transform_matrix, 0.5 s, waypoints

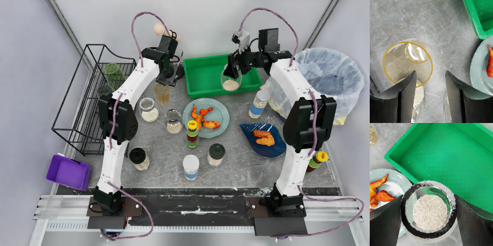R 525 -156 209, 55 65 -53, 74 -67 -6, 66. L 502 110 139, 48 -11 -87, -34 -94 -7, 37. Camera -115 15 860, 50 3 -87, 1 -100 -3
right matrix: 0.394 0.740 0.545 0.525 0.356 -0.670 0.652 -0.156 0.847 -0.062 -0.527 0.209; gripper: 0.066
left matrix: 0.806 -0.340 0.484 0.502 -0.328 -0.938 -0.113 0.110 0.493 -0.068 -0.868 0.139; gripper: 0.037

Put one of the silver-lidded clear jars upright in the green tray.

right matrix: 0.317 0.633 0.706 0.595 0.265 -0.774 0.575 -0.146 0.911 0.005 -0.413 0.239; gripper: 0.026
left matrix: 0.806 -0.328 0.493 0.502 -0.318 -0.942 -0.107 0.110 0.499 -0.070 -0.864 0.139; gripper: 0.036
